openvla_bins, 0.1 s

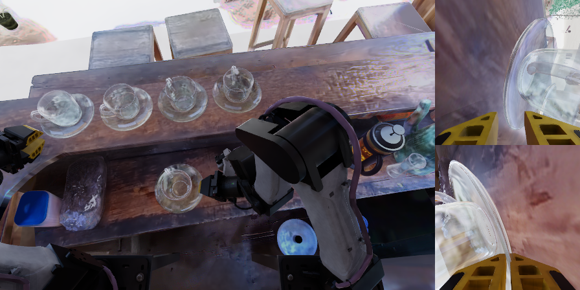R -44 128 667, -82 17 55, 57 39 72, 2. L -452 -18 583, 34 -45 83, 24 -81 -54, 20. Camera 708, 1 -40 -92

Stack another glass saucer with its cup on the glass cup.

128 129 130 128 129 128 0 129 126 130 128 128 128 53
